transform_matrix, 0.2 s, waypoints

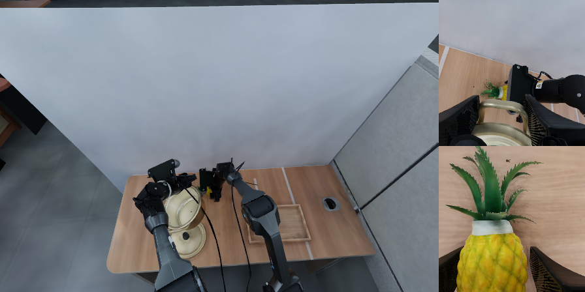R 425 90 17, 9 29 -95, 99 6 11, 69. L 350 188 242, 65 -30 -70, 9 -88 46, 52. Camera -72 59 936, 65 -1 -76, -3 -100 -1
right matrix: -0.086 0.992 0.090 0.425 0.956 0.056 0.289 0.090 0.282 0.111 -0.953 0.017; gripper: 0.069
left matrix: 0.756 0.092 0.648 0.350 0.361 -0.884 -0.297 0.188 0.545 0.458 -0.702 0.242; gripper: 0.052

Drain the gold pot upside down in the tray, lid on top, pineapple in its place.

right matrix: -0.086 0.992 0.090 0.426 0.955 0.056 0.290 0.090 0.283 0.111 -0.953 0.020; gripper: 0.080
left matrix: 0.757 0.091 0.647 0.350 0.361 -0.884 -0.297 0.188 0.545 0.458 -0.702 0.242; gripper: 0.035
